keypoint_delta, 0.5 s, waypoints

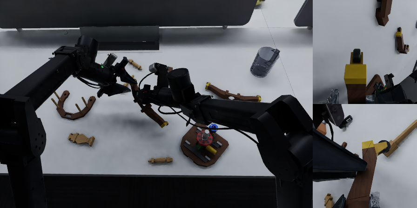R -75 603 431, -80 41 43, 58 70 41, 25. L -104 602 464, 72 68 14, 64 -73 25, 35. Camera 707, -2 84 54, 100 3 0

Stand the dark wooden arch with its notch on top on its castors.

R500500500515518510485482490 L510511502504496500498502498
